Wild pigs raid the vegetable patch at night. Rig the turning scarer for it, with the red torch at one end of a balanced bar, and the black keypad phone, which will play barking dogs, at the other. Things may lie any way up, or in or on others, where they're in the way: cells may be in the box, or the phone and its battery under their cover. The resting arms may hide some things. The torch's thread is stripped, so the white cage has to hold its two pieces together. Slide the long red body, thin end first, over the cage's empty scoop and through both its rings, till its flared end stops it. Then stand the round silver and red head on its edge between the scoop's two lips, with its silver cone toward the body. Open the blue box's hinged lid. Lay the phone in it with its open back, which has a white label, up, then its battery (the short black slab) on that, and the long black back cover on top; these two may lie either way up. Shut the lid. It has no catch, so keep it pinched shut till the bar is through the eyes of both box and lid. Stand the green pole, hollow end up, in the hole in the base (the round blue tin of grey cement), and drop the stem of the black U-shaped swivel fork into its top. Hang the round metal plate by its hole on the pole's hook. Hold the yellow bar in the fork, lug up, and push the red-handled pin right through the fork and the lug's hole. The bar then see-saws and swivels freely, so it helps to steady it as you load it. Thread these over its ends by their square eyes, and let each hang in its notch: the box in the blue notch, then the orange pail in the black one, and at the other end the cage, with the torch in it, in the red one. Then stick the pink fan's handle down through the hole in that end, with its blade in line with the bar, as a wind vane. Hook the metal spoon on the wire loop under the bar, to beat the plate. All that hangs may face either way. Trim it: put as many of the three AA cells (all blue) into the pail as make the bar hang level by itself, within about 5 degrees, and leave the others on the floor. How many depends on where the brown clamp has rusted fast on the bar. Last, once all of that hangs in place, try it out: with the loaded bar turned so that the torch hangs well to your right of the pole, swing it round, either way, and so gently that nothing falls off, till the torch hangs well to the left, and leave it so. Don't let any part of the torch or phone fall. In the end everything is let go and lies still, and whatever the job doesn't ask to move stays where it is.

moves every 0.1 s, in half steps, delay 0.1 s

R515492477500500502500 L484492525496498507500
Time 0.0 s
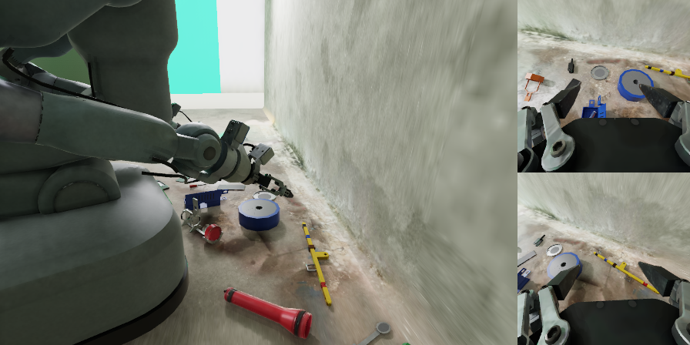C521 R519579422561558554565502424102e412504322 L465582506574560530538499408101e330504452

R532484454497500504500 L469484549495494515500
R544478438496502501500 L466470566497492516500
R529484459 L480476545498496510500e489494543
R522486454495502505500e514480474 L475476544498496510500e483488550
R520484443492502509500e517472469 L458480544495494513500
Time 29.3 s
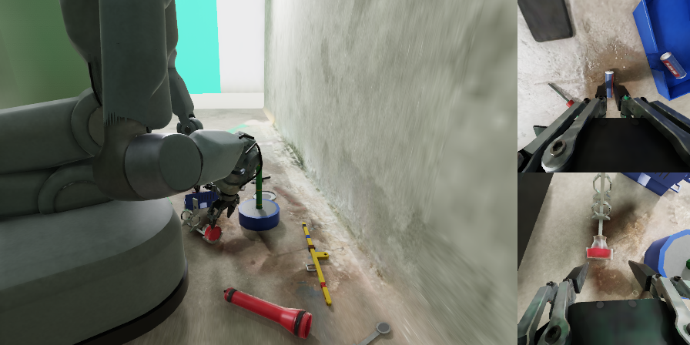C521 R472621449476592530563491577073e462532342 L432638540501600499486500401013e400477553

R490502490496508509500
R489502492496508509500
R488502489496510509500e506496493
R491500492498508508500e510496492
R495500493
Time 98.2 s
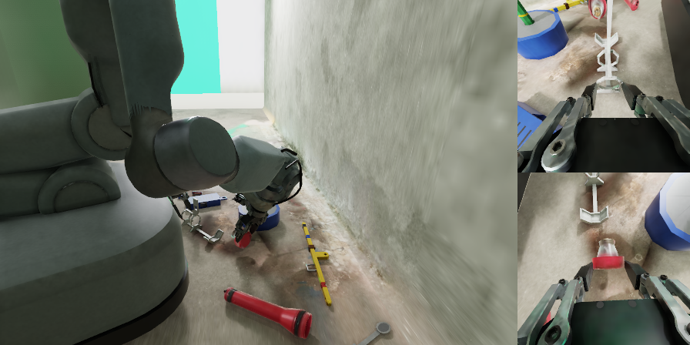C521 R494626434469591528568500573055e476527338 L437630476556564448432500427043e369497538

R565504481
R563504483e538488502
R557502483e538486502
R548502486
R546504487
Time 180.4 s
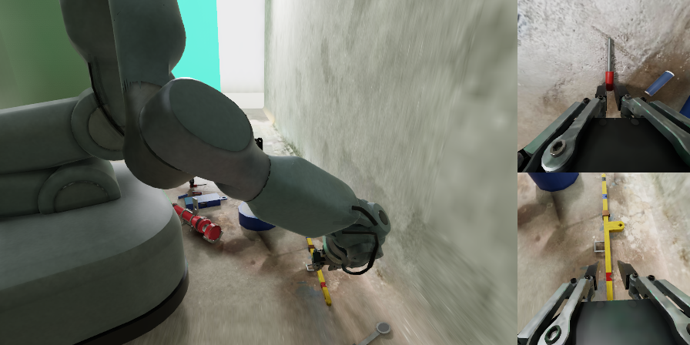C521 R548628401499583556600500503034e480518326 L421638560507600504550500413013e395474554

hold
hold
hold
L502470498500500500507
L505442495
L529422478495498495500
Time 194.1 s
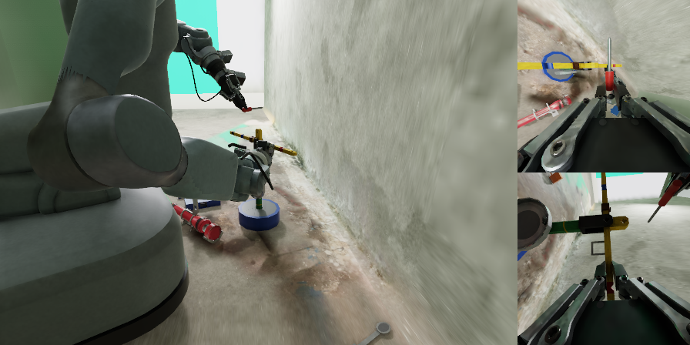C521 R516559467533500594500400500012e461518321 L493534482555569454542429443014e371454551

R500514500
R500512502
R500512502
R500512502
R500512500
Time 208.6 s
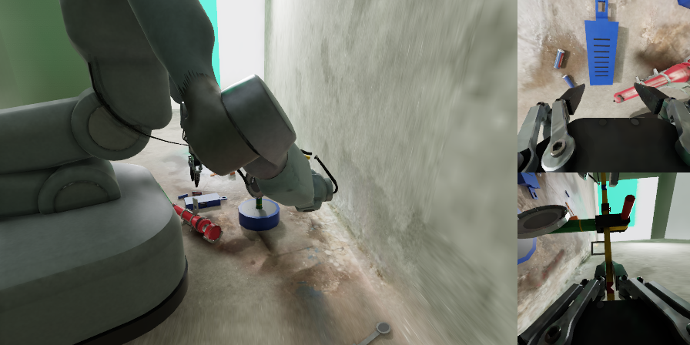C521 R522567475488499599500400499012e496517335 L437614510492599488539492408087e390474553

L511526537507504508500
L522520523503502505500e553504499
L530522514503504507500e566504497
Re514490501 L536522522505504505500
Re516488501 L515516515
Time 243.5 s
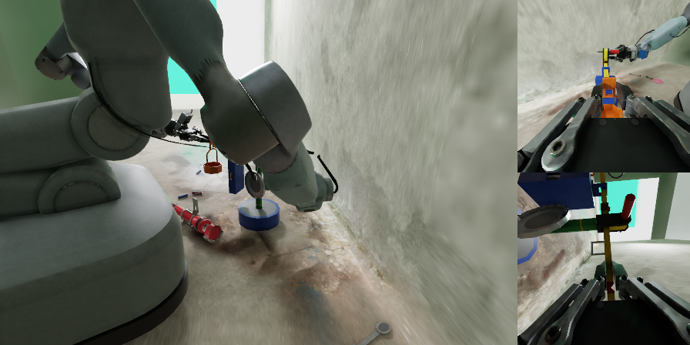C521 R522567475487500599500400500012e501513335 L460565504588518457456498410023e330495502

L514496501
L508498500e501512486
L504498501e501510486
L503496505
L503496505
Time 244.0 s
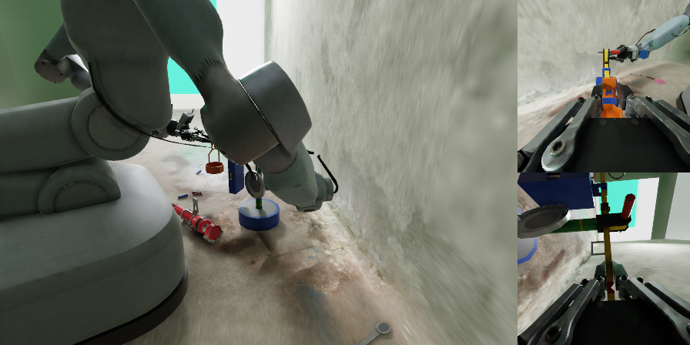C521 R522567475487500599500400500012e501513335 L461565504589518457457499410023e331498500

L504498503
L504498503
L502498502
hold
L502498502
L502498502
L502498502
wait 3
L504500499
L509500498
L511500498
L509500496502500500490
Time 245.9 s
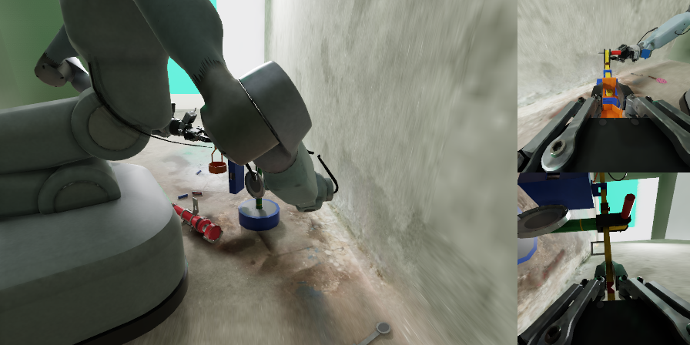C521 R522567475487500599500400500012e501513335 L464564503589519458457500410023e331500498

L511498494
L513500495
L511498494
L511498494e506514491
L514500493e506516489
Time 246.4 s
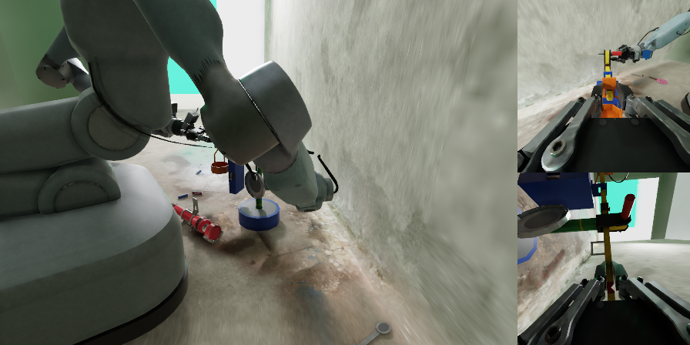C521 R522567475487500599500400500012e501513335 L467564502589519458457500410023e332502498

L511498496
L506502499
L502508498
L500508500
L500504500
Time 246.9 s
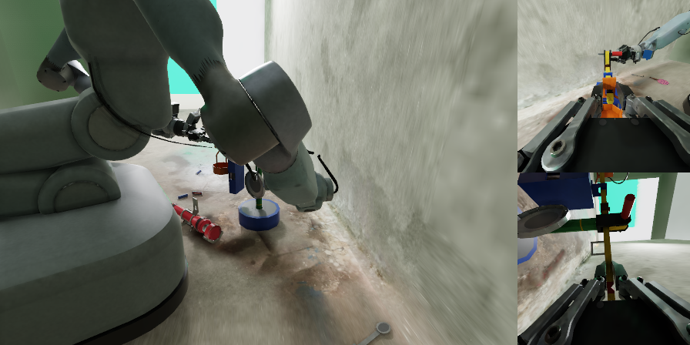C521 R522567475487500599500400500012e501513335 L469565501589518458457500410023e333504496

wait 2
L500504500
L500506500
L498504500500500500515
L498504500500500502515
L498504500500502502512
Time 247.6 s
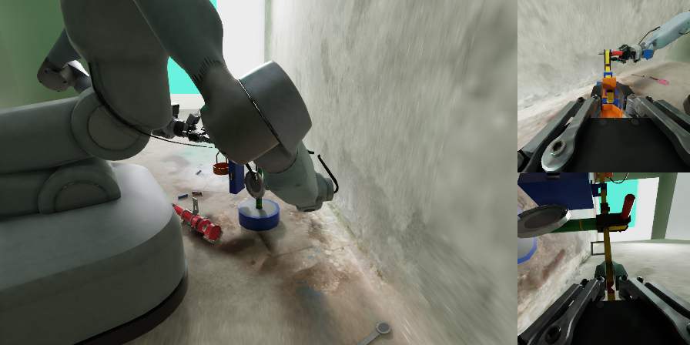C521 R522567475487500599500400500012e501513335 L469565501589518458457500410028e333504496

hold
hold
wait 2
L480496510
L464492517
L461496520
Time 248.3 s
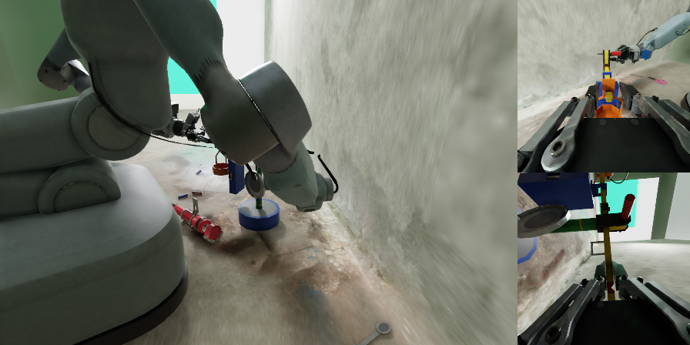C521 R522567475487500599500400500012e501513335 L467564502588518456456500410036e333504497

L479512512500498500495
L493522505500498500495e508520483
L498526500e512526482
L502518502498500500500
L506510499
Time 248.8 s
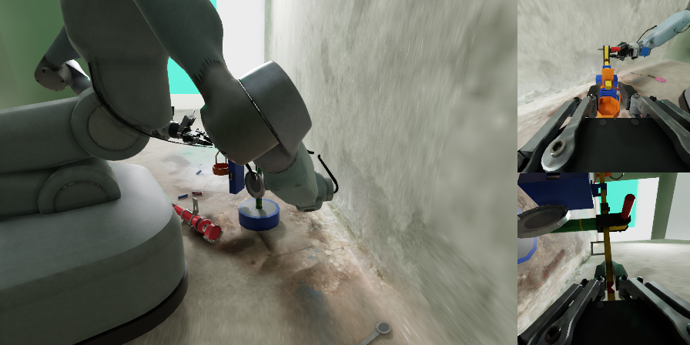C521 R522567475487500599500400500012e501513335 L463568504588518457456500410032e332504495

L511506494
L514506493
L513504495e510520484
L509504496e508518483
L506500501500500498468
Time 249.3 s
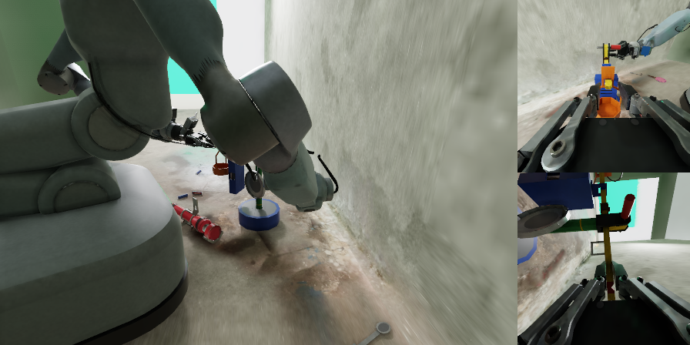C521 R522567475487500599500400500012e501513335 L465569502588518456456499410032e334507493

L501500504502500498468
L500500502500498500479
L500500502500498500489
L500500502500500500489
L500500502500500500489
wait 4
R500500500500500500519
R500500500500500500519
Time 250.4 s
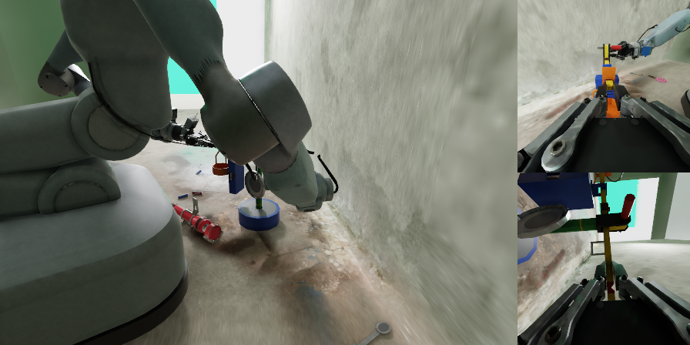C521 R522567475487500599500400500013e501513335 L466569502588517456456500410012e335508493

R500502500500500500515
R500502500498500500505
hold
hold
hold
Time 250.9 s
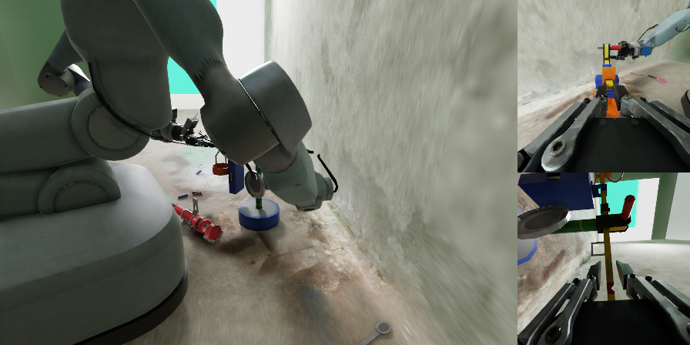C521 R522567475487500599500400500029e501513335 L465569502588517456456500410012e335508493

R506500471
R510500443
R515516430492498498500
R516524432485496495500
R518520444487496495500
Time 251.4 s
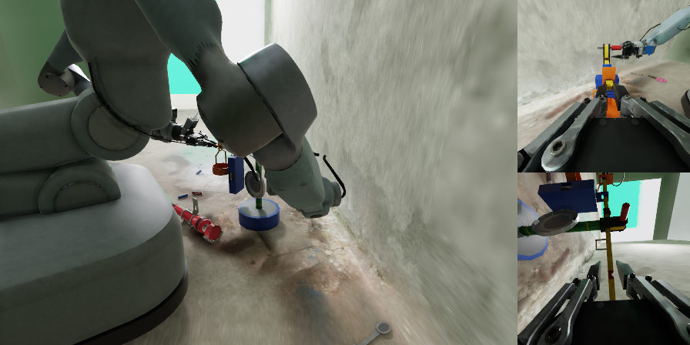C521 R524568464486504599499400504029e501508330 L465569502588517456456500410012e335508493

R515524448483496494500
R518532444479496492500
R523532439478494489500
R521532441477494491500e520456482
R522532441475494491500e520454484
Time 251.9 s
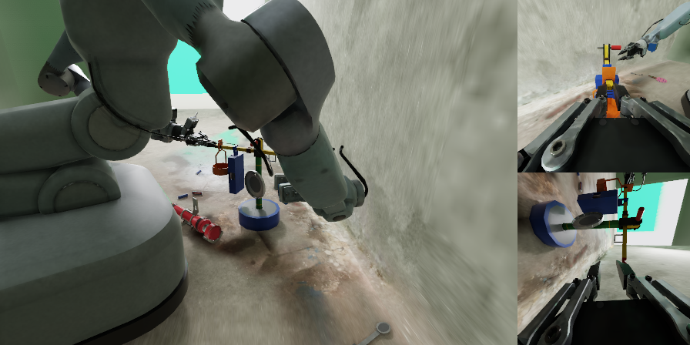C521 R529576450483522596492403521029e503499323 L465569502588517456456500410012e335508493

R522532443475494491500
R522530443477494491500
R521532441477494491500
R523532439477494491500
R523532439477494491500
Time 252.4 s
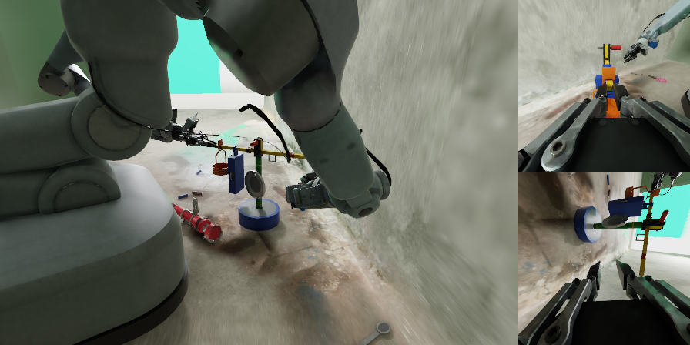C521 R534584435481543588483410540029e506490319 L465569502588517456456500410012e335508493

R525534438477496491500
R525534440477496491500
R525534440475494491500e515470497
R525532440475494491500e515470499
R525530438477496491500
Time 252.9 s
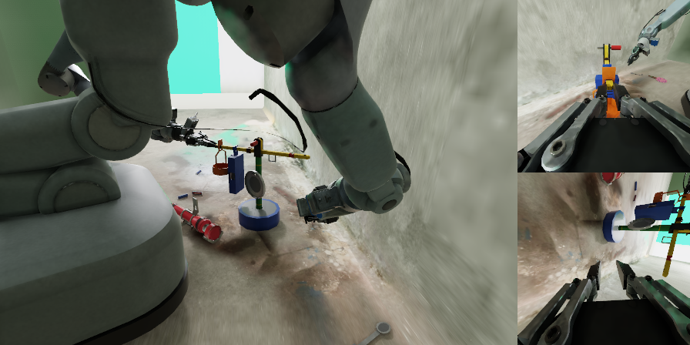C521 R539592421481560577475421556029e508484317 L465569502588517456456500410012e335508493

R523532437477496491500
R524534435475494491500
R525532440477494491500
R527532440477496491500
R526532436475496491500
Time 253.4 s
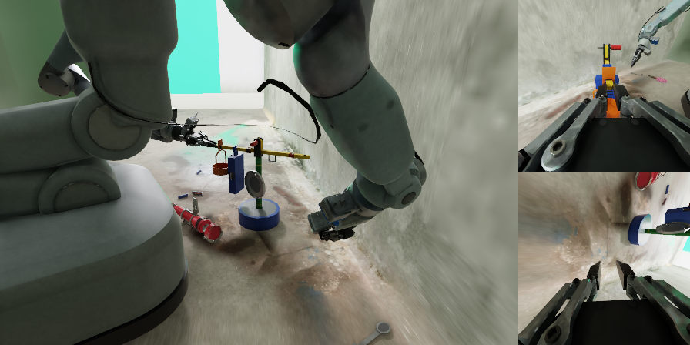C521 R545601405483577562466436569029e509480316 L465569502588517456456500410012e335508493

R525532438477494491500e513486505
R525530440477494491500e515488507
R528534434475494491500
R527530438477496491500
R525532438477496491500
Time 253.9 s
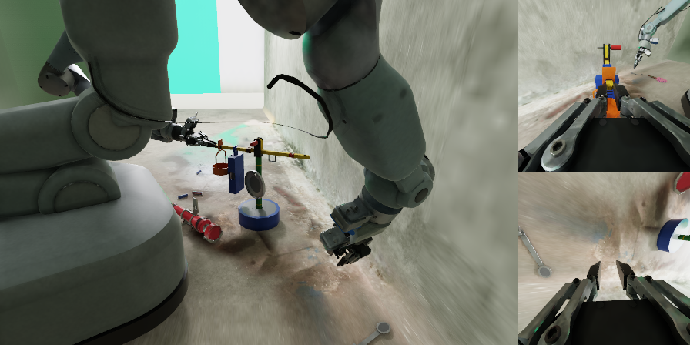C521 R551610388488590542458457580029e511478318 L465569502588517456456500410012e335508493

R523532439475494491500
R522532441477494491500
R524532442477496491500
R525532438475496491500e517500516
R522528443479496494500e519498518
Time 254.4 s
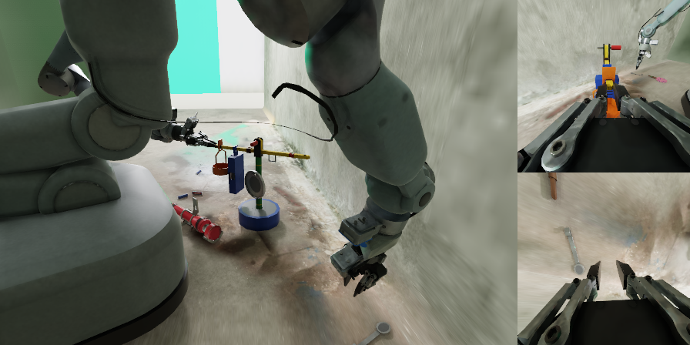C521 R557619372494598521451479585029e512480319 L465569502588517456456500410012e335508493

R516518464487496495500
R515516468489498496500
R514516472489498496500
R514514472489498496500
R509512475491498496500
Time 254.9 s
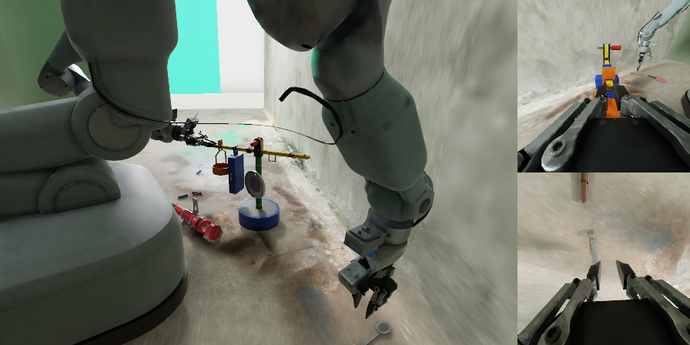C521 R560624363498600509448491585029e515480322 L465569502588517456456500410012e335508493

R508510479493498496500e514492511
R508508483495498497500e516490513
R510506484494498499500
R509506486494498499500
R507506487495498497500
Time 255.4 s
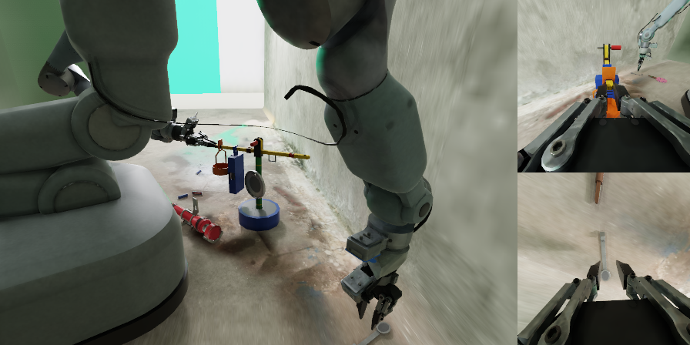C521 R562626359499600503447497585029e517480324 L465569502588517456456500410012e335508493

R507506487
R504504493
R501502494e507496506
R498502498e507494506
hold
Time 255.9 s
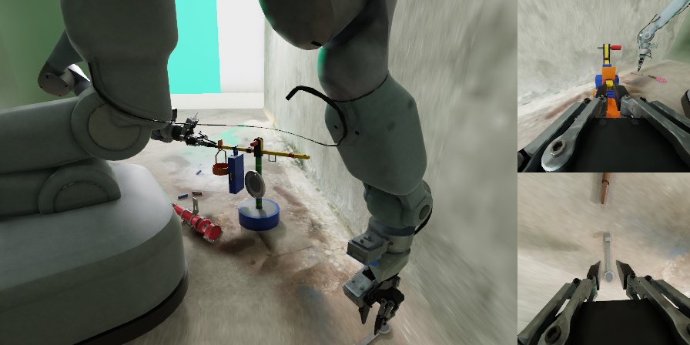C521 R563627357500600501446500584029e518480325 L465569502588517456456500410012e335508493

hold
R504500503
R504500503
hold
hold
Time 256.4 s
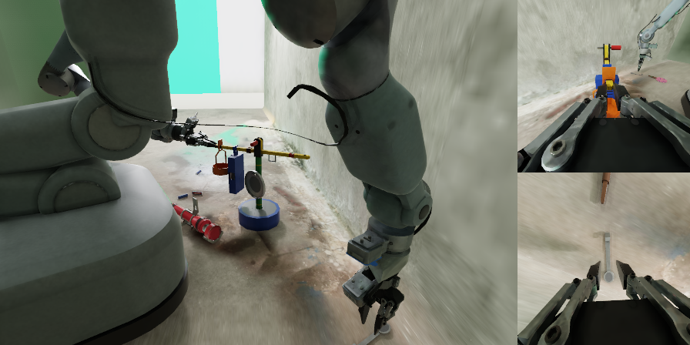C521 R563627357500600501446500584029e518479325 L465569502588517456456500410012e335508493

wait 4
R500506500
R500512500
R498514500
R497516495
R497516495
R497518495e511502515
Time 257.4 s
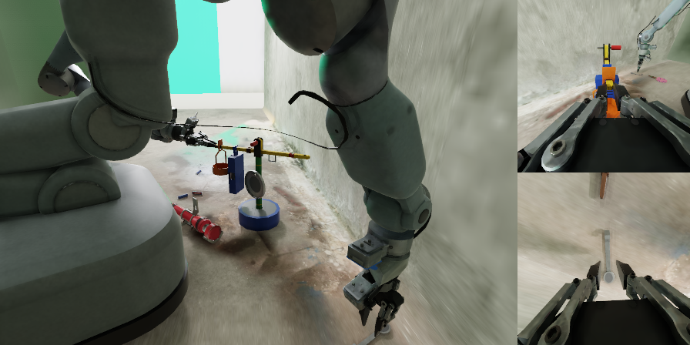C521 R563629358501600501447499584029e519481327 L465569502588517456456500410012e335508493

R496518497e513500517
R499514496
R500514498
R500514498
R496516497
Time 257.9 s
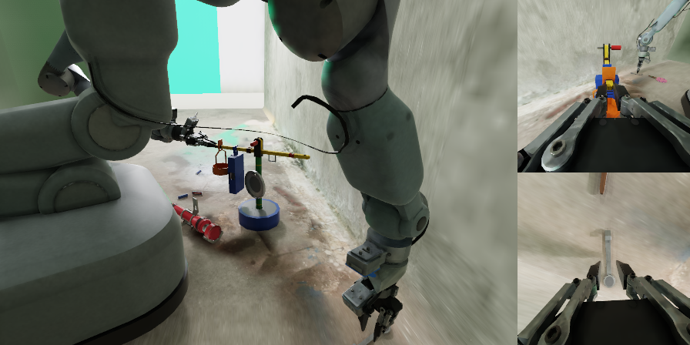C521 R563633358501600501446500584029e521483330 L465569502588517456456500410012e335508493

R497516495498500498500
R495516495
R493512496e510500512
R496508497e512496513
R501504496
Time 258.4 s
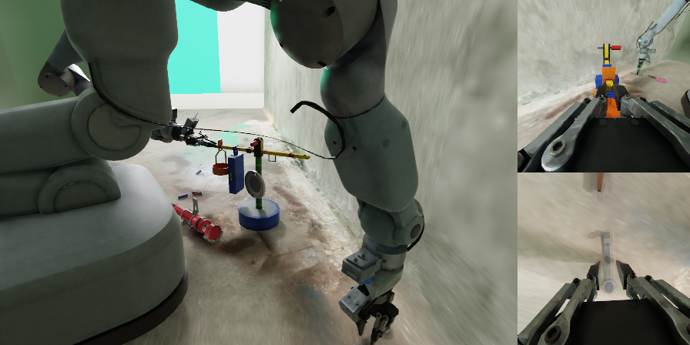C521 R563637358502600501447500585029e521484332 L465569502588517456456500410012e335508493

hold
R500504500
R500504500
R500500500
hold
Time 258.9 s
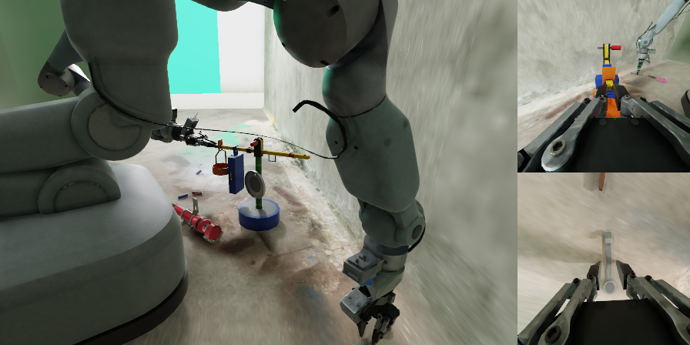C521 R563637357502600501446500584029e522484333 L465569502588517456456500410012e335508493

R500498500
hold
hold
hold
R498502498500500500471
R498504500500500500471
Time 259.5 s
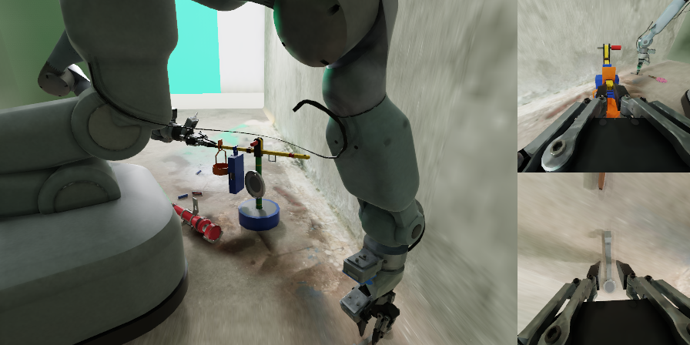C521 R563637358502600501446501584024e522484333 L465569502588517456456500410012e335508493

R498504500500500500481
R496504499500500500492
R496504499500500500492
R496504499500500502492
R496504499
R496504499
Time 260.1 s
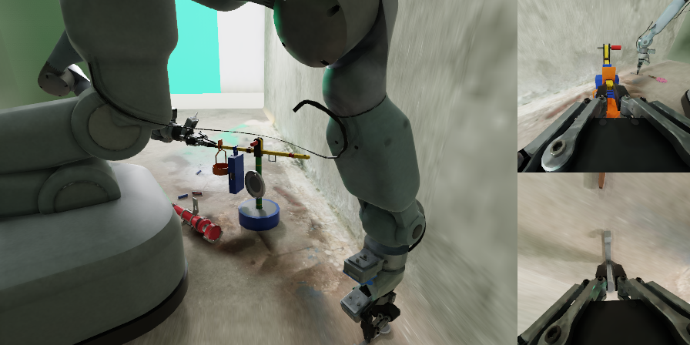C521 R563637358502600501447500585009e522484333 L465569502588517456456500410012e335508493

R496504499
R496504499
R496504499
R496504499
R495474503502502500492
R492446507502504502492
R487442532508516510492
R479454563515524515492
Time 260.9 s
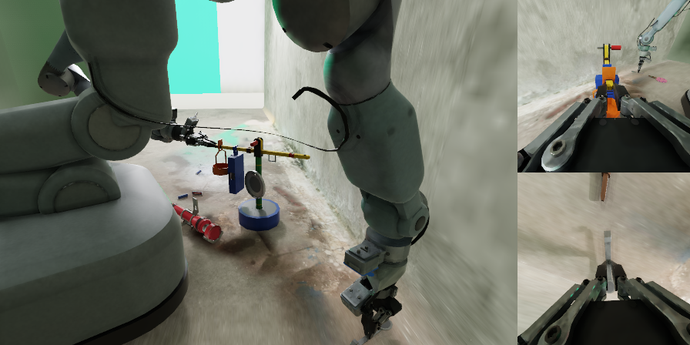C521 R562631357500600501450499586009e521480330 L465569502588517456456500410012e335508493

R475468570517528516491
R477476563517530516492
R475478560517528518491
R472480557514528519491e509494508
R476480556515530517491e511492508
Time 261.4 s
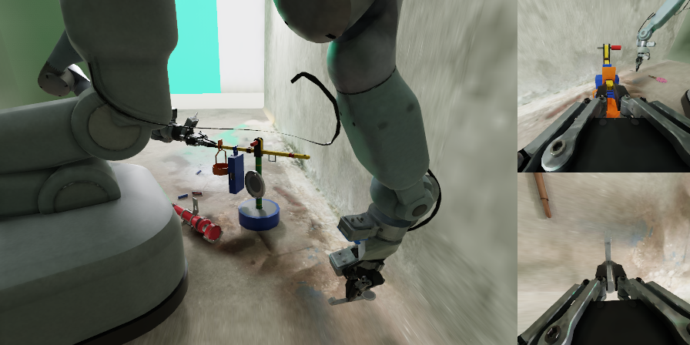C521 R555623374486597518476479595009e521478328 L465569502588517456456500410012e335508493

R476480556515528517491
R472480555515528517491
R474480558515528517491
R472482557514528519491
R472482557514528519491
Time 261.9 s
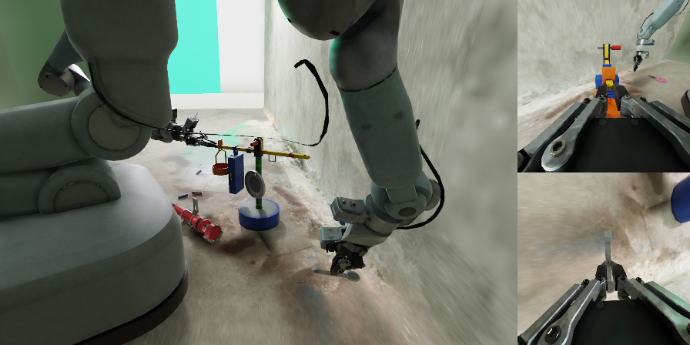C521 R549617389479591536507464593009e522477329 L465569502588517456456500410012e335508493

R471482559515528517491
R469480559515528517491
R469480559517530518491
R472480557517530518491
R470480557514528519491
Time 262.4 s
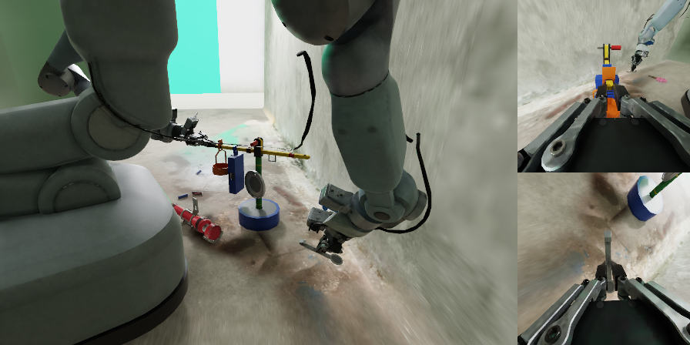C521 R544612403477582553535456583009e521479328 L465569502588517456456500410012e335508493

R471480559514528519491
R471480561517528518491
R469480561517528518491
R467480561515530517491
R468480563515530517491
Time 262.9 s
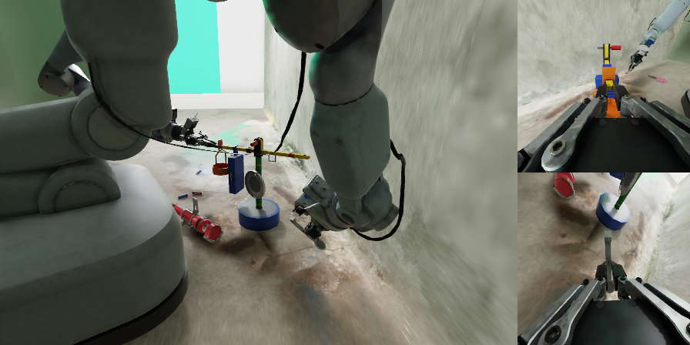C521 R537607418481569570562454563009e519481327 L465569502588517456456500410012e335508493

R465478560516528520491
R467478561516528520491
R469480561516528520491
R467478562517528518491
R469478561517530518491
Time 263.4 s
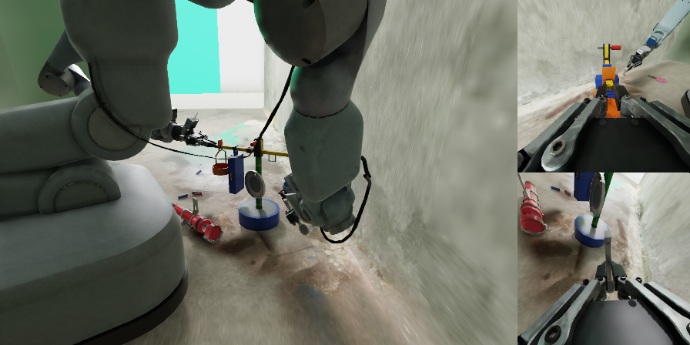C521 R531602433492556582584459536009e517484326 L465569502588517456456500410012e335508493

R465478562516528520491
R467478562516528520491e480536500
R468478563516528520491e475540501
R469478561516530520491
R469476561517530518491
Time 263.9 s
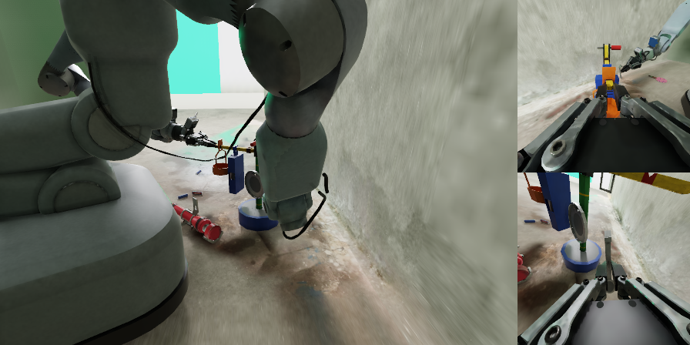C521 R524596450509543590596472503009e513493328 L465569502588517456456500410012e335508493

R466480564515526517491
R466484566513524517491
R478488545510516510491
R485498542505504505491
R496508548
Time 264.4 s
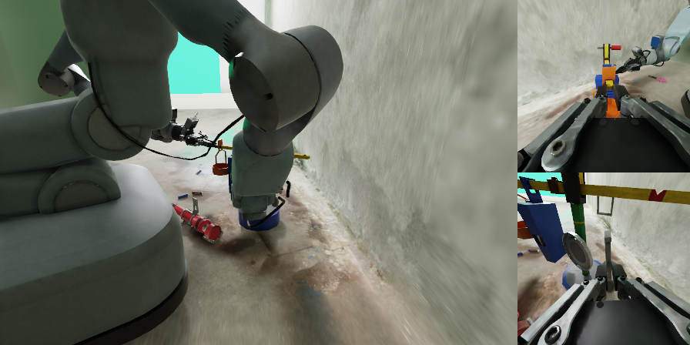C521 R517593464522535591597485482009e510503333 L465569502588517456456500410012e335508493

R502502549e491530523
R511496537e493522515
R515498528
R510498531
R510488531
